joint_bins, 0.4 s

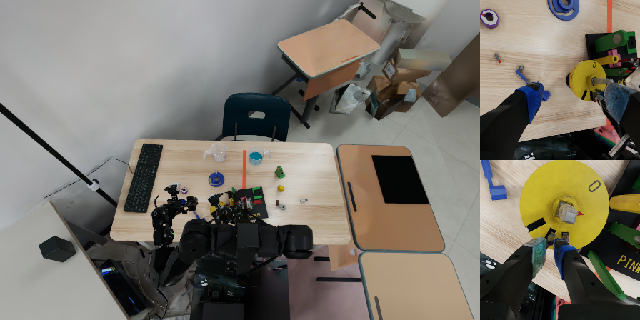R joints 16 -9 -66 79 7 -32 -74, 196 117 99, 29 18 -94, 57 -82 2, 6. L joints 32 -34 -35 118 -70 -6 68, 221 242 211, 57 -34 -75, -1 -91 41, 56. Camera -172 31 1268, 50 0 -87, 3 -100 2

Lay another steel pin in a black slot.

128 127 129 124 130 130 132 0 128 128 128 128 128 128 128 155
